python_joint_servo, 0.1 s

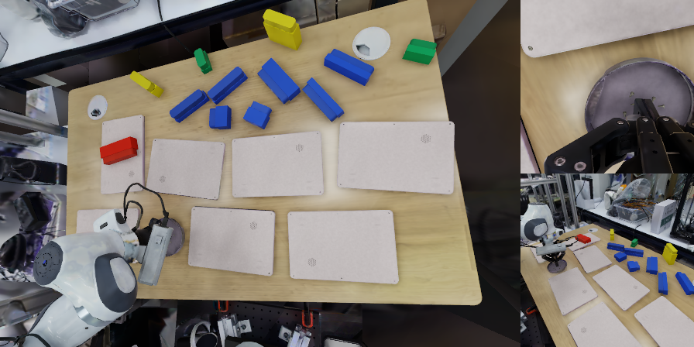R joints 9 7 30 -153 0 161 -40, 317 279 36, -3 6 -100, -98 20 4, 2. Camera 459 -199 700, 9 28 -95, 7 -96 -28
arm.servo_j([0.164, 0.127, 0.519, -2.671, -0.003, 2.818, -0.698])
arm.gripper.move(0.002)

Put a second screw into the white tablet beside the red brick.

arm.servo_j([0.105, 0.004, 0.547, -2.665, 0.366, 2.727, -0.779])
arm.gripper.move(0.000)
